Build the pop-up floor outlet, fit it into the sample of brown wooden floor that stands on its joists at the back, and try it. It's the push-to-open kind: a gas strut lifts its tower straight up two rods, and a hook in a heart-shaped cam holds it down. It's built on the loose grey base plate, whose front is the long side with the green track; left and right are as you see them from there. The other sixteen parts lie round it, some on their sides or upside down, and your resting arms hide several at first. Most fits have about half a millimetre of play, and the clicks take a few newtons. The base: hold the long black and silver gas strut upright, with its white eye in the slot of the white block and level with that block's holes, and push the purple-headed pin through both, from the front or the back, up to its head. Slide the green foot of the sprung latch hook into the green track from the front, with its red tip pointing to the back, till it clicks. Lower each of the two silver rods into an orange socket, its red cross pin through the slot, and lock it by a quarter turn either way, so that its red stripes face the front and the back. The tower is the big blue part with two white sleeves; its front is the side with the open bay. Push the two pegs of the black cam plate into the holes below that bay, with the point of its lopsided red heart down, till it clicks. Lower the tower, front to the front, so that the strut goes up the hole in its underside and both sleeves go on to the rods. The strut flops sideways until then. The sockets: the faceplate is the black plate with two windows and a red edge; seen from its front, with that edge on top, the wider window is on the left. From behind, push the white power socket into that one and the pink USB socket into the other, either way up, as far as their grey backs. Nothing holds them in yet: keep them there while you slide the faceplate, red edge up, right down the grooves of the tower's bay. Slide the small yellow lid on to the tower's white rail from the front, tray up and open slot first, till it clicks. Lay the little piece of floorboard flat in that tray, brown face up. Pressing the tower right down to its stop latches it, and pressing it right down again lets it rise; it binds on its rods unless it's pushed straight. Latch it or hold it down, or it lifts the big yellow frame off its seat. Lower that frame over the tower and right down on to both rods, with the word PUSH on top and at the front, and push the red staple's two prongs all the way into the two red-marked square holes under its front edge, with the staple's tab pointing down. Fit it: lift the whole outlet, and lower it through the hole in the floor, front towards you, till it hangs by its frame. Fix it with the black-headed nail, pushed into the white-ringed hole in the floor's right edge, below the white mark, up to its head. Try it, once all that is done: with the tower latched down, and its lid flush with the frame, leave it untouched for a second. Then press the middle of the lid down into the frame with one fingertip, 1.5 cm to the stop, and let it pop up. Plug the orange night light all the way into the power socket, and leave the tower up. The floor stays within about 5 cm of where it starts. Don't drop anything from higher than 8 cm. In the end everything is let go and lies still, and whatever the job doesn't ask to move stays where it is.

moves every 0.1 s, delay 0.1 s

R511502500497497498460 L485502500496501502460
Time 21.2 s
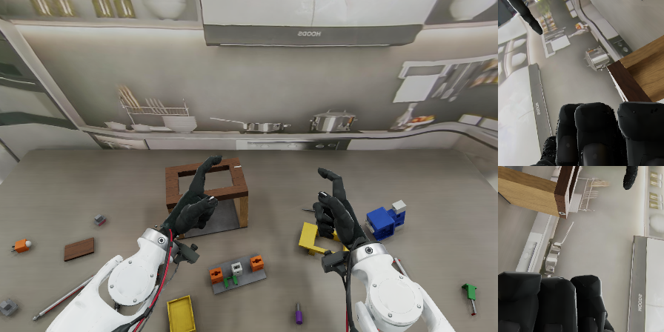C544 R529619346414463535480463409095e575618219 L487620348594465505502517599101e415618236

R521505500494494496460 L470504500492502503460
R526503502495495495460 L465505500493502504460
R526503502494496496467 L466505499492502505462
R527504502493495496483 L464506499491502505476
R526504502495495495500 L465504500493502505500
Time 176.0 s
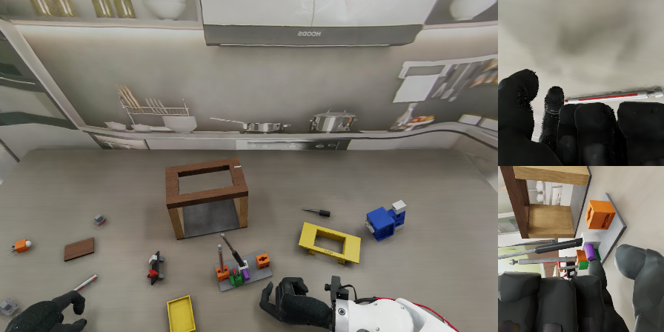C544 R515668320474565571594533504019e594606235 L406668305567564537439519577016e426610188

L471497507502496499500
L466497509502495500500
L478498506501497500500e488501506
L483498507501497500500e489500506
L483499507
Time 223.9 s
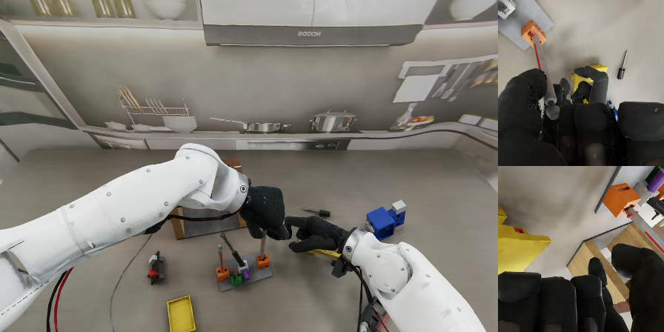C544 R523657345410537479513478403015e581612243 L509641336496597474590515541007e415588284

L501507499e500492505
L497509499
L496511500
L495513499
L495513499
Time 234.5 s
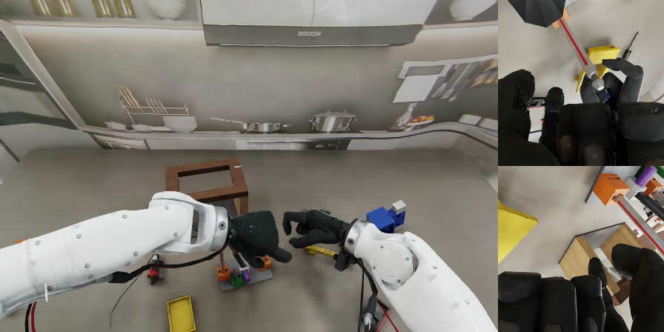C544 R523648344414542472522481404015e584610245 L509646323524594476588490547020e402589275

R498477501504493496500 L496507489500497496500
R496470498505489494500 L496508486501495492500
R497469501506491495500 L494511485499496494500
R494474500506490495500 L493512482499496493500
R491475497507486493500 L493512481501494491500
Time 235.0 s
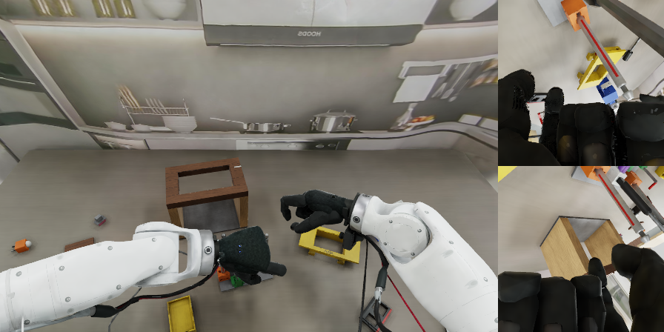C544 R521636344423551463535486408015e587606250 L508649317536591480582479553020e396593267

R490474499508485492500 L491517476499494491500
R490477499508485492500 L492517475499494490500
R488483498508485492500 L492517476500494490500
R488486498508485493500 L492517475499494490500
R487492497507485493500 L492517476499494491500
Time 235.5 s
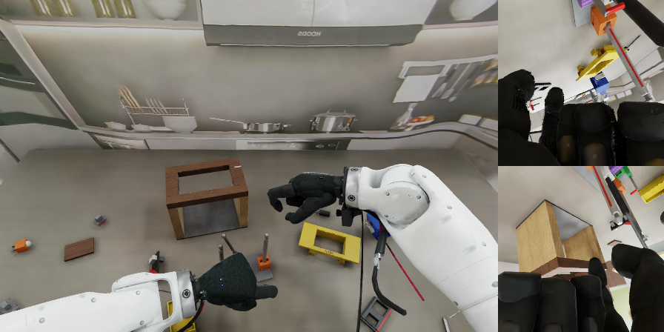C544 R515626342443567452558492419015e587601260 L504655306555582486570463561020e392596256

R488497498507485492500 L491518476499494491500
R489503498507485492500 L494513484499496495500
R490507498508485492500e495487519 L497509493
R493509499505490495500e500488514
R498509499502494496500
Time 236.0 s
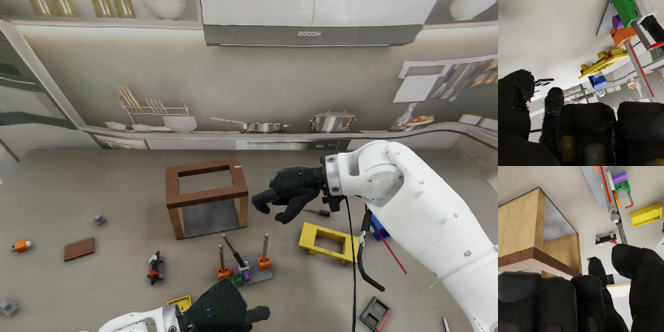C544 R509627341464579450576493435015e583597268 L502659300562577489563458565020e391599250

R501509500501496497500
R499507500502496498500
R498508500502496498500e502493505
R498508499501497498500e505488507
R500509499501497497500
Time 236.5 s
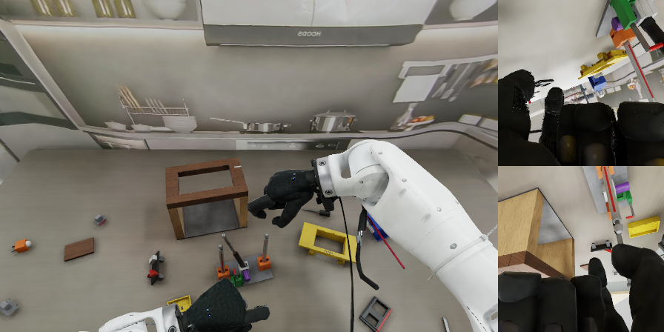C544 R508631341471581450580492440015e583593271 L502660300562578489563459565020e391599250

R501510500502496497500
R499514500502495497500e504483511
R501518499502495496500
R502517499502495496500
R501510499501497498500e501489507
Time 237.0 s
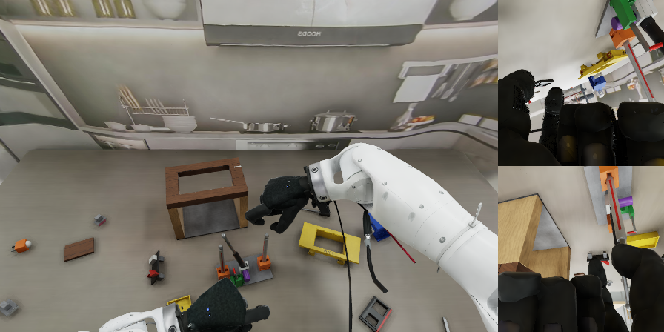C544 R508638340478585451584491447015e584588275 L502660300562577489563458565020e391599250

R500508500501498498500
R502509500501498498500
R500508499501498499500
R499508499501498499500e500490507
R500508499500498499500e500487508
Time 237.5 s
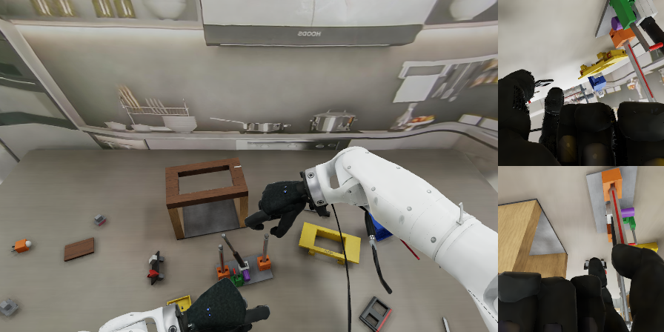C544 R507641340481586452586491450015e583585277 L502660300562577489563458565020e391599250

R504509500501497497500
R502507501501498498500
R499503500
Re501494503
Re502494502
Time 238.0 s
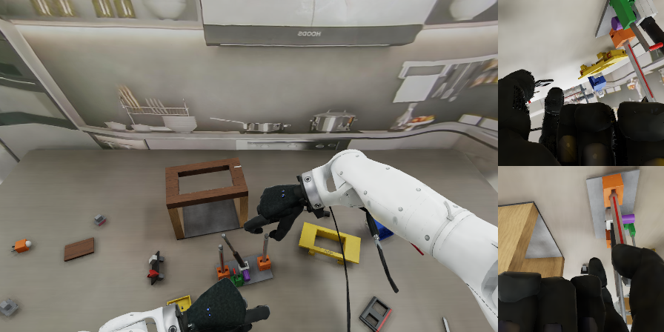C544 R507644340484586452587490452015e582583279 L502660300562577489563458565020e391599250

R503501500
R502501500
hold
hold
hold
